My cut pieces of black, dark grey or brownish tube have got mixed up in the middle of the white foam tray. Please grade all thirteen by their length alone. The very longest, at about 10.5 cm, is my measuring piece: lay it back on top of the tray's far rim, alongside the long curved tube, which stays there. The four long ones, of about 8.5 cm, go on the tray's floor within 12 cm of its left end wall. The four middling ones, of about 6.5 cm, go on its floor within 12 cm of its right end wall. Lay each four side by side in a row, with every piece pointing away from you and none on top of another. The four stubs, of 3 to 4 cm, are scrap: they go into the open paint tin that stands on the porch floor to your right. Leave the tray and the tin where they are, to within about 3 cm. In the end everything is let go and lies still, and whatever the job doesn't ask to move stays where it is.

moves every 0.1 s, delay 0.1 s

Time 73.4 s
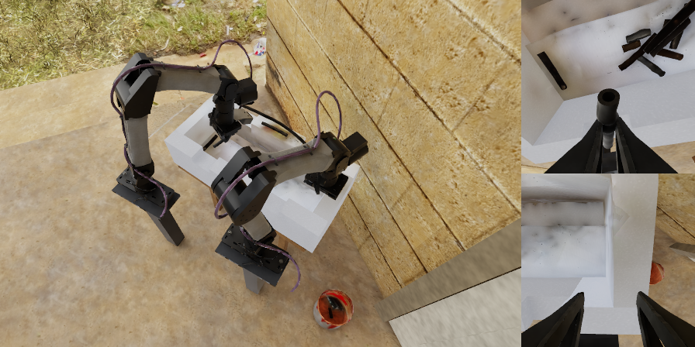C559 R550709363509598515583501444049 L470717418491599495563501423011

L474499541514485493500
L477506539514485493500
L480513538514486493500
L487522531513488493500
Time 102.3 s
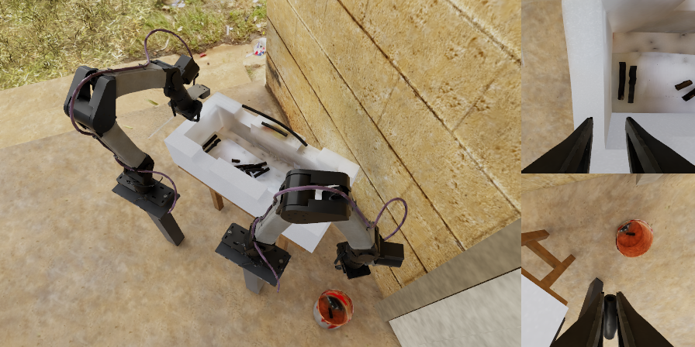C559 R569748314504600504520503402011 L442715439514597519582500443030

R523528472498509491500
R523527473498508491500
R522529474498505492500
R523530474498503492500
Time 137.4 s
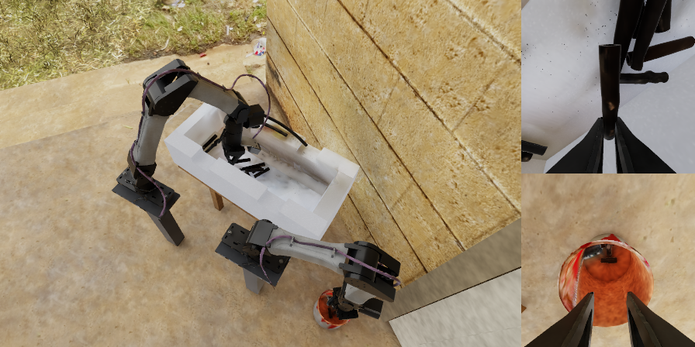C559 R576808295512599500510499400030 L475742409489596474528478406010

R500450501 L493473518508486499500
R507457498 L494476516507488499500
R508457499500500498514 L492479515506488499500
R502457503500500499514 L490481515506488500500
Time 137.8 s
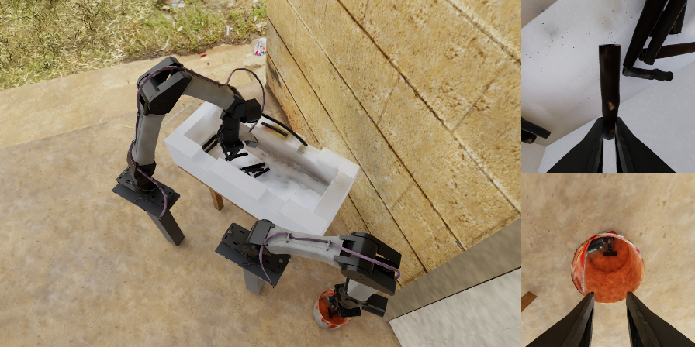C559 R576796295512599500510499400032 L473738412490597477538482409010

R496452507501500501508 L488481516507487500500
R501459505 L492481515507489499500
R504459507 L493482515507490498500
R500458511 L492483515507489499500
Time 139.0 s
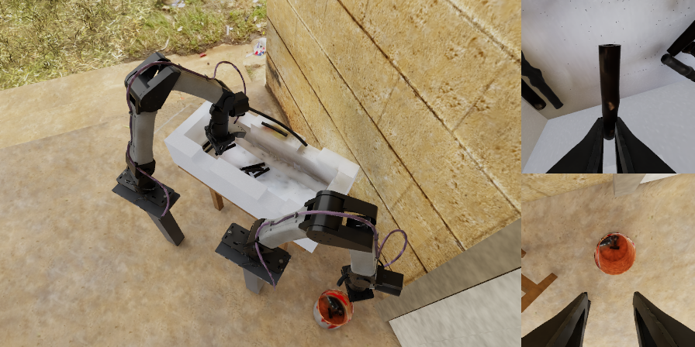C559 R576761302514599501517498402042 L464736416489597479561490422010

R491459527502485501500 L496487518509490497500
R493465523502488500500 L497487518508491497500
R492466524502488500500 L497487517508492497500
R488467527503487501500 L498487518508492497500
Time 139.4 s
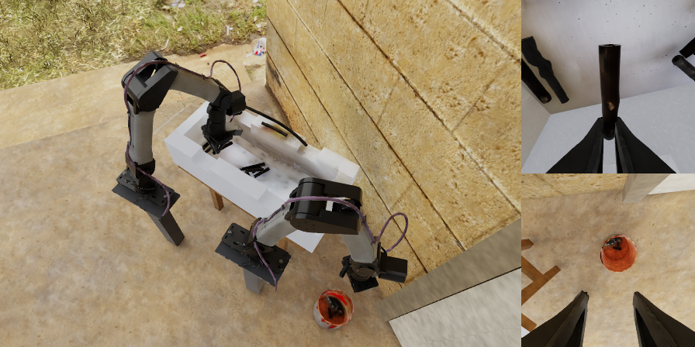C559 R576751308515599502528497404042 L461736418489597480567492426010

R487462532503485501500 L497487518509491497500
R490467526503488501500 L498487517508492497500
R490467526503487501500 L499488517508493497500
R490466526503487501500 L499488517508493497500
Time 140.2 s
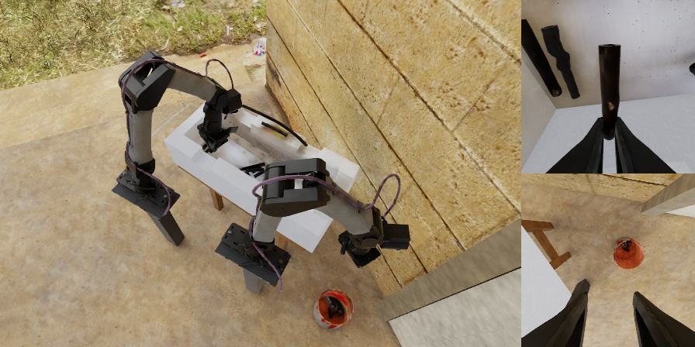C559 R572733322513599506550499413042 L458737420489598482574496433010

R489459532503485499500 L499489517508493497500
R493464526503488498500 L499489516508494497500
R491466527503488498500 L500489516508494497500
R486468529502488500500 L500490515508494497500
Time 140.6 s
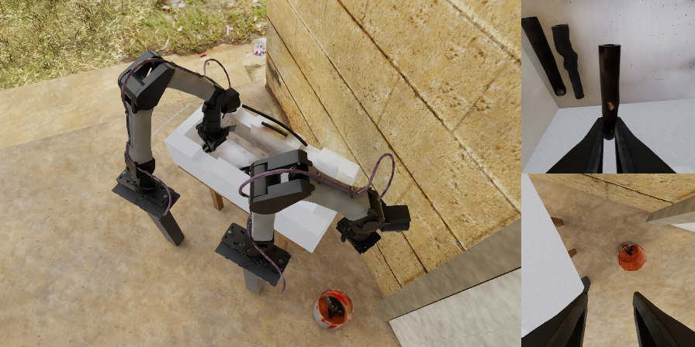C559 R571724329512599508560499420042 L457738421489598482577497437010

R483465535502486500500 L499491516508494497500
R480465538503485498500 L500493516508494497500
R476469537503486498500 L500494516508494497500
R473474536503487499500 L501495515508495497500
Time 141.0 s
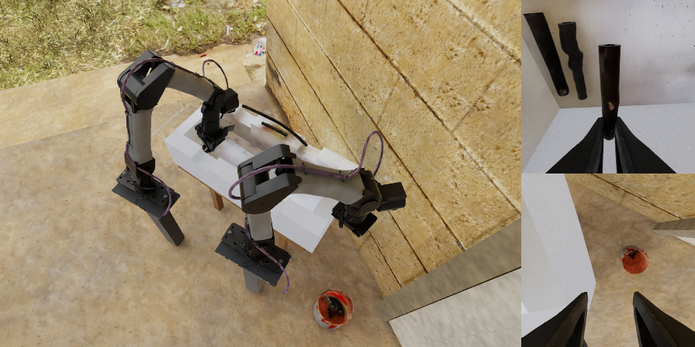C559 R567716339511599510571499430042 L456739422489598483579498439010

R471480536503489500500 L502495514508496497500
R471485533503491500500 L502494514507496497500
R473488529503493500500 L503494514507497497500
R477491521502496500500 L503493514507497497500
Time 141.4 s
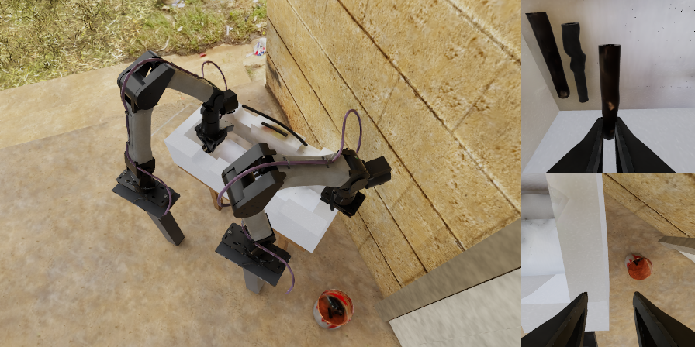C559 R559711351511599513581499442042 L456740422490598484581499441010

R480494516 L502493513506497497500
R482495513 L502493512506497498500
R484495511 L501493512506498498500
R486495509 L501493512506498498500
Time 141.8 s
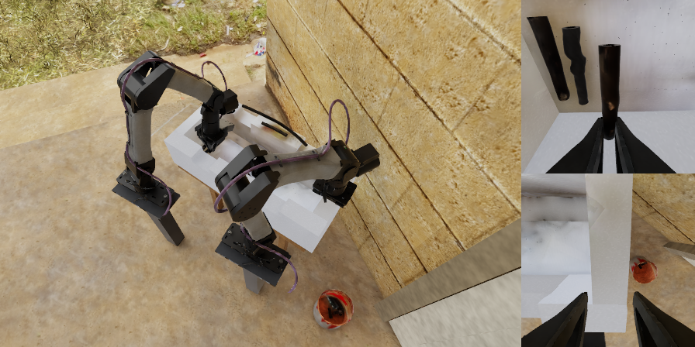C559 R554710357510599514584499445042 L456740423490598485581499441010

R488495507 L501493512505498498500
R489496506 L502493510505498498500
R491496503 L502493508504498498500
R491497503 L503494506503499498500
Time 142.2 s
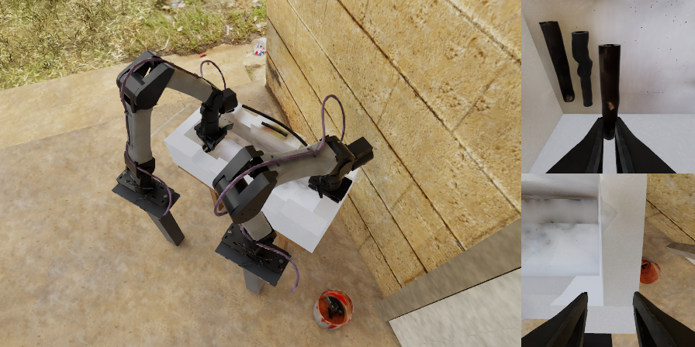C559 R552710360510599514583500445042 L456740424491599487582500442010

R491498503 L502497503
R491499503 L501499502
R494498502
R496497500
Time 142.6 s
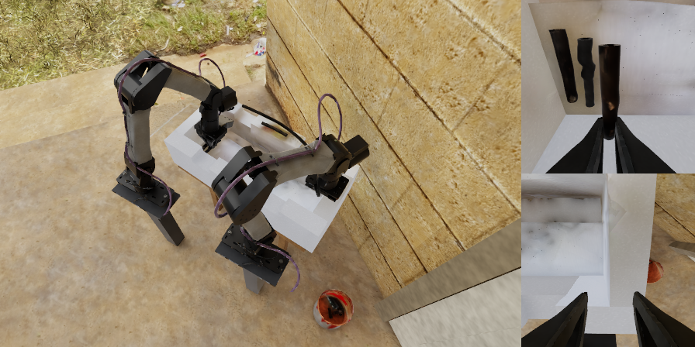C559 R550710361509599513583500444042 L456739425492599489582500443010

R497496500
R497496500
R496496500
R497496500
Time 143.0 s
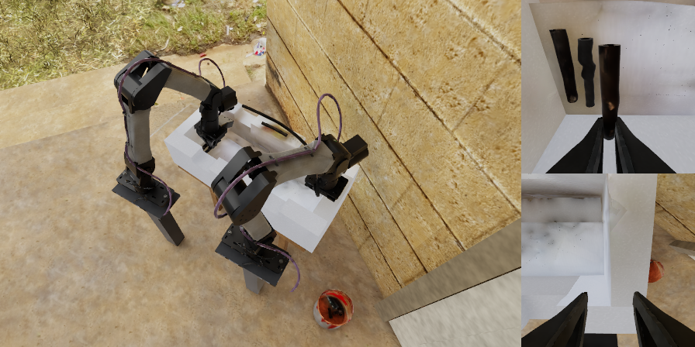C559 R550710361509599513583500443042 L456739425492599489582500443010

R498498499
hold
hold
hold
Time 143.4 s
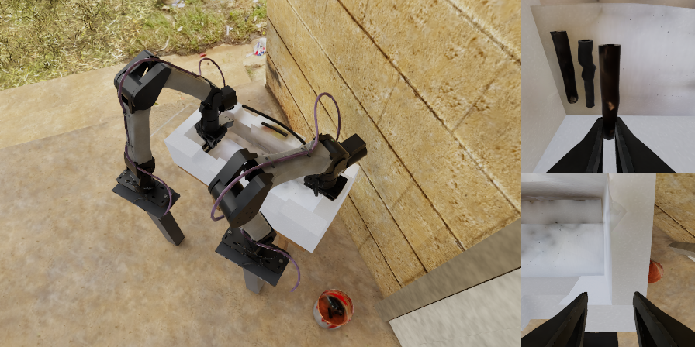C559 R549709361510598514582499443042 L456739426492599490582500443010

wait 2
L499506498
L499512498
L499521497
L497531495
L495534493
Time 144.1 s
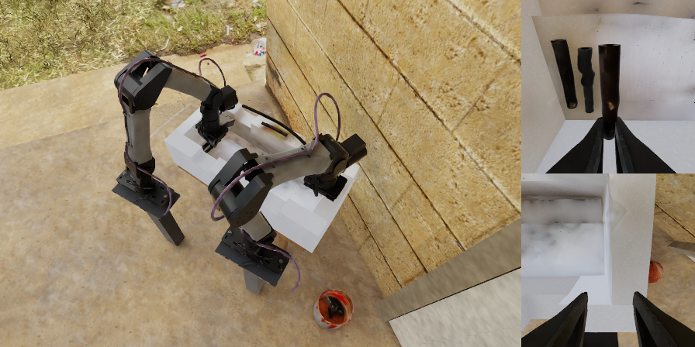C559 R549709361510598514582499443042 L457740427494599491582500443010

L495531494
L498523496
L498518497
L497513495
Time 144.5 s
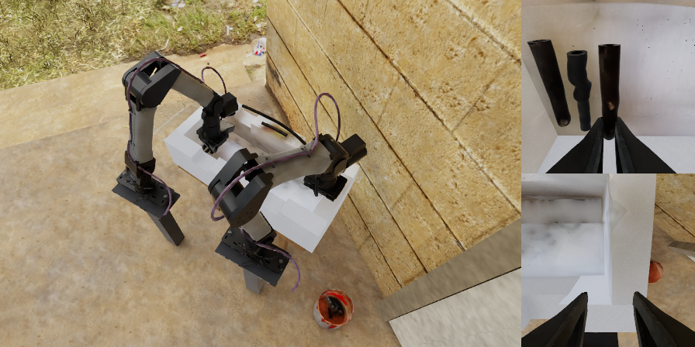C559 R549709361510598514582499443042 L457747426493599491582500443010

L495511493
L494510492
L493510492498501502500
L493509492497501502514
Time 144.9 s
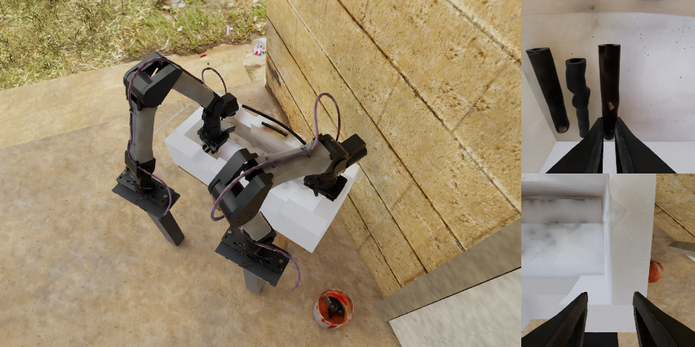C559 R549709361510598514582499443042 L458748427494599492582500443010

L494508493498501502507
L497504496
L499502498
hold
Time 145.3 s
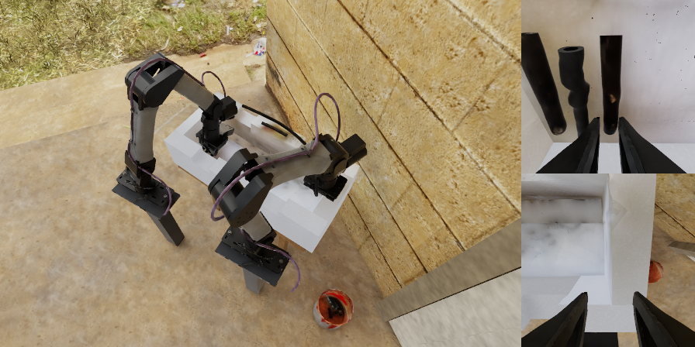C559 R549709361510598514582499443042 L456750425493599490582500443017

hold
hold
R495501505500497500495 L500493499
R490503510501495500495 L500486500
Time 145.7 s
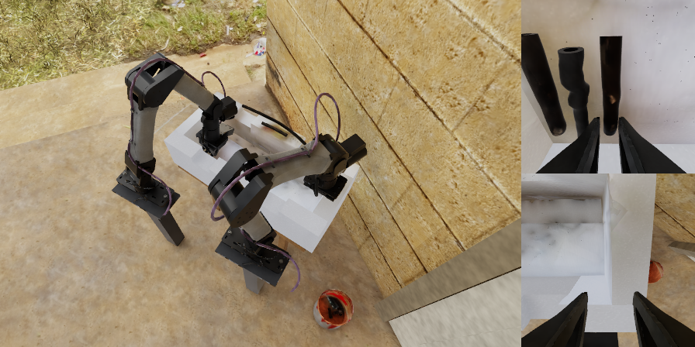C559 R549710361510598514582499443042 L456750425493599490582500443017

R483505516501488501495 L499471500502500498500
R479506520502482501495 L500456501504500496500
R486503517503485500495 L502459503505500496500
R487503517504482500495 L500458501507500495513
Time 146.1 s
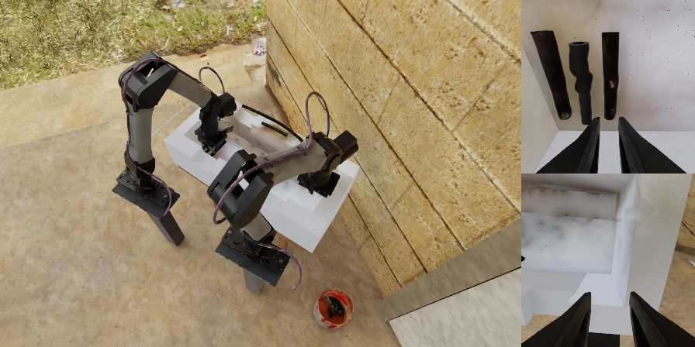C559 R544712364507599514588500453035 L456744425495600492582500443017

R487502519505478500495 L497460499508500495513
R483503523506473501495 L497454501510500494508
R481504524506471502495 L497452502512500493500
R481505524506470502495 L496456503511500494500
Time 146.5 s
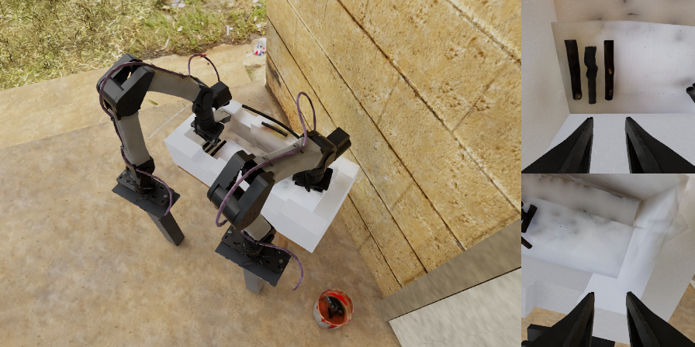C559 R539713369503599517596502472029 L457731426503600501582498443030

R480507524506470502500 L494460502510500495500
R479509524505469503500 L492464504509500496500
R479509524505469503500 L492465507509500496500
R479508524505469504500 L491474510508500496500
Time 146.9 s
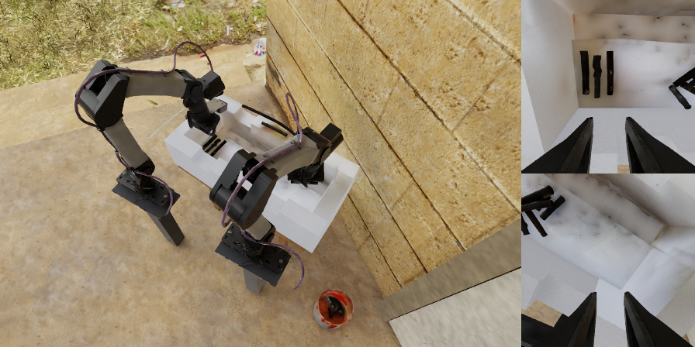C559 R534714374496598520600504500025 L456720427510599511582498443030

R479507524506469503500 L490481514508500496500
R479506524506470503500 L491488515507500497500
R479505525506470503500 L493494514506501498500
R480505525506470503500 L496497510505501498500
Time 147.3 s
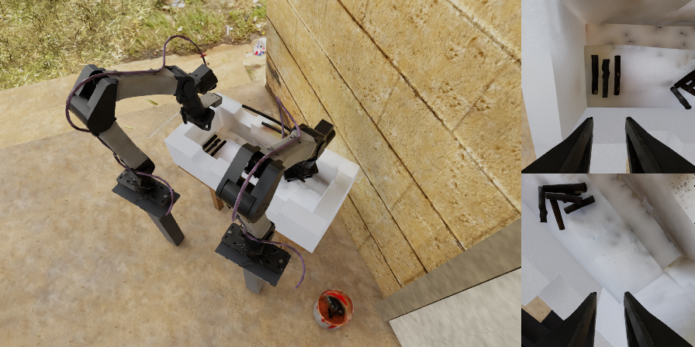C559 R527717380488597520596506529025 L453716430512598515583499444030

R480504526506469503500 L499498509505501498500
R481502527507469503500 L501497508505501498500
R481501528508469503500 L502496508505501498500
R481502527507470504500 L502495508504500498500
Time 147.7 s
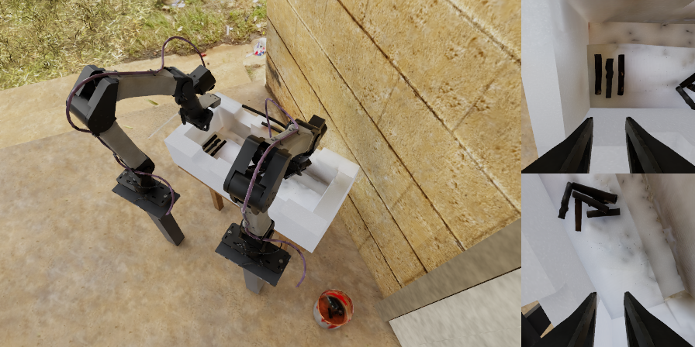C559 R521720385480596517583507555025 L451717430512598516582499443030

R480503526507470504500 L502495507504500498500
R479504525506470504500 L501495507504500498500
R478504524506470504500 L501495506504500498500
R478505524506470505500 L501495506504500498500
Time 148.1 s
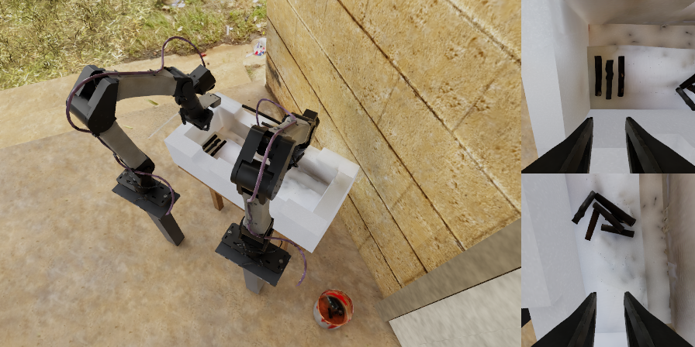C559 R516722391474596513564507577025 L452717431512598516582499443030

R479506523506470505500 L501495505503500498500
R478507522505470505500 L501495504503500498500
R478508521505469505500 L501496503
R477509520505469505500 L501498501
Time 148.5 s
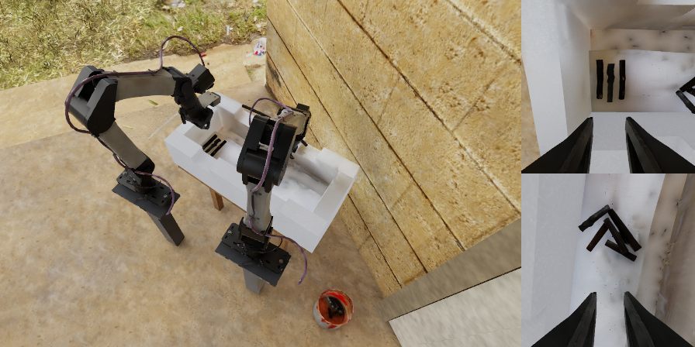C559 R510724398469595508539505592025 L452717432514597519582499443030

R477511517504470505500
R482508511502478505500
R485509508501483505500
R488510507501487505500
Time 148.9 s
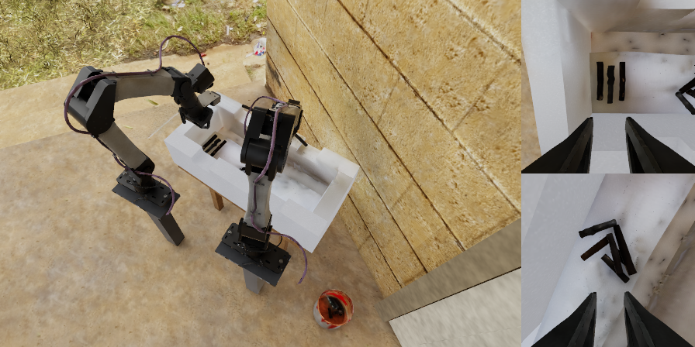C559 R505728403466594503514502599025 L452716432514597519582500443030

R487512506500489505500
R487512507500490505500
R488510508501492504500
R491506509502494504500
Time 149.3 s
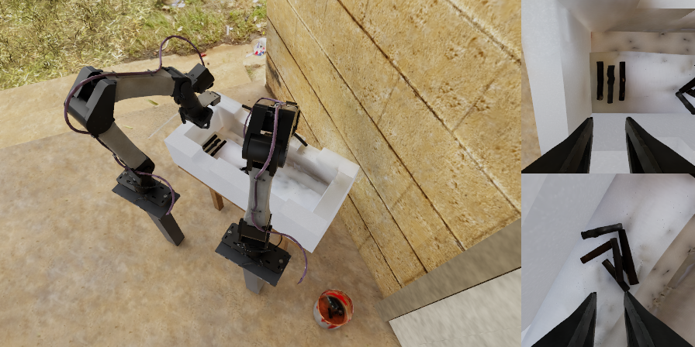C559 R503731403465594499504503600025 L452716432514597519582500443030

R492507507501495504500
R493508506501497504500
R493510505500497504500
R493509505500498504500
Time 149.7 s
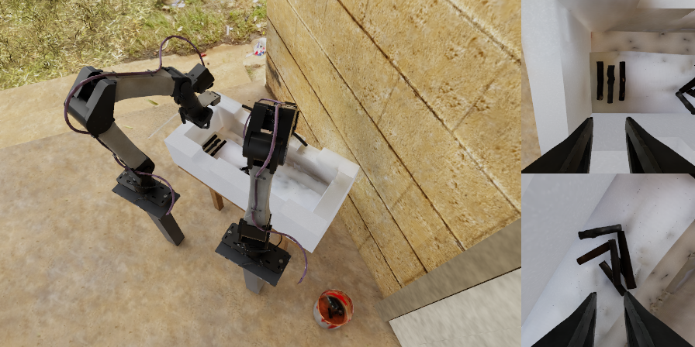C559 R503733404464593499501501600025 L452716432514597519582500443030

R493508503500498504500
R492506502499498504500
R492504501499498504500
R492504500499498504500
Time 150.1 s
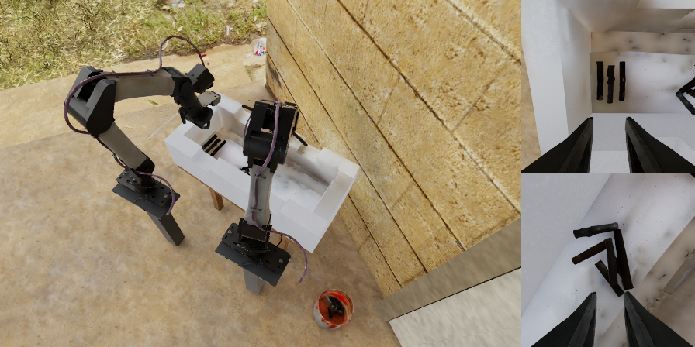C559 R503734405465594500501500600025 L452716432514597519582500443030

R492504500499498504500
R492504500499498504500
R493504500498499503500
R495502500
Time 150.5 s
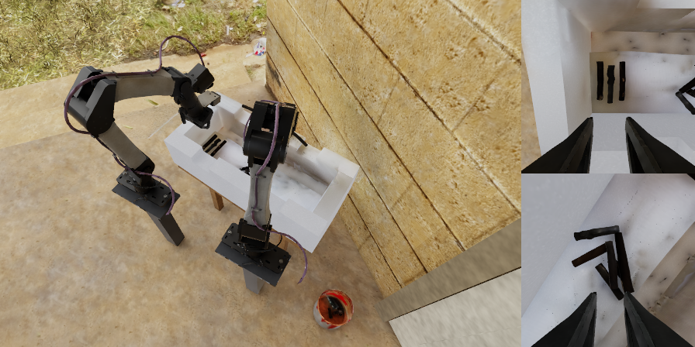C559 R502735405463593499500501600025 L452716432514597519582500443030

R498499501
R500498502
R501498501
hold
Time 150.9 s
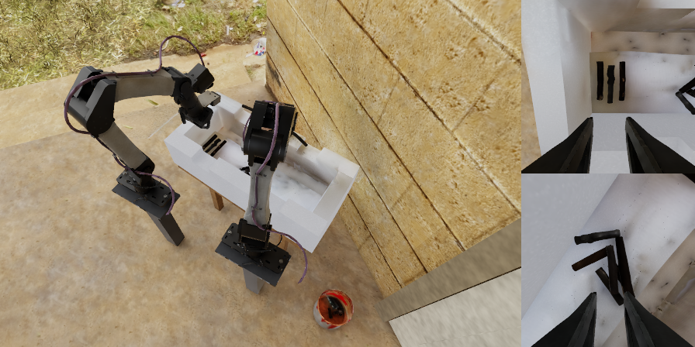C559 R501735405462592499499501600025 L452716432514597519582500443030

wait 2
R502504498500499498500
R503508499500497495500
R504514499500495491500
R506520498500493487500
R507523498500492485500
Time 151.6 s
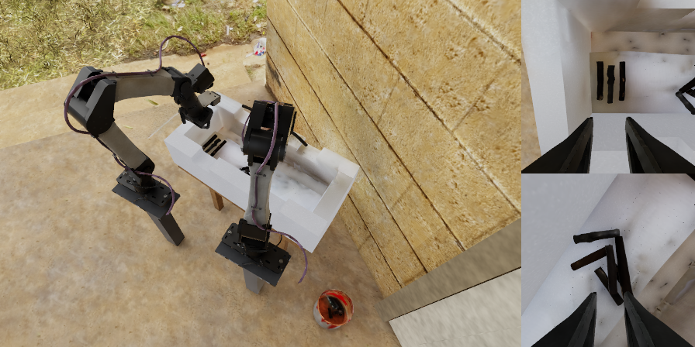C559 R501736406464593498497501600025 L452716432514597519582500443030

R509524496500493485500
R509524497501495488500
R509522498501497492500
R508519499501498494500
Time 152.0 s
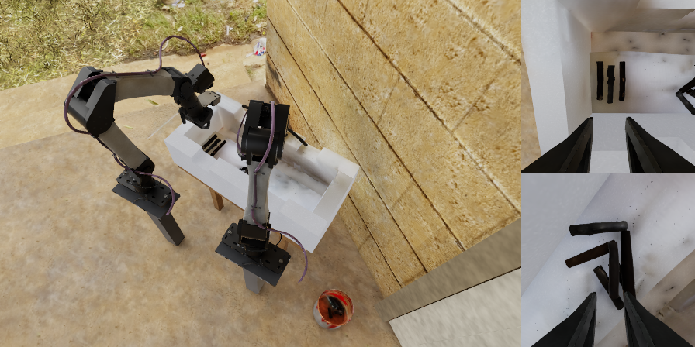C559 R501741405474596496491502600025 L452716432514597519582500443030

R507517499501499495500
R506515498501499496500
R505514497500499496500
R505514497500499497500
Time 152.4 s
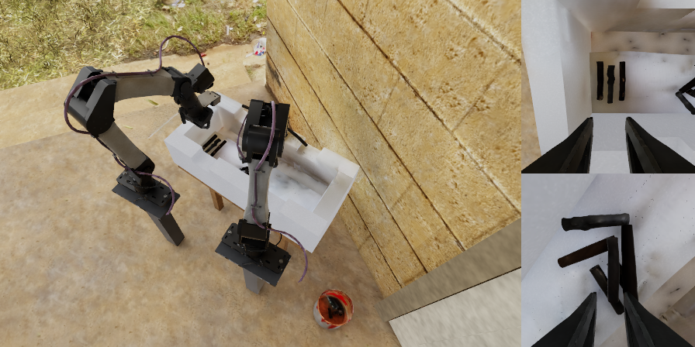C559 R502745406475597497490501600025 L452716432514597519582500443030

R504514497500499497500
R504512496500499497500
R504511496500499497500
R504508496500499497500
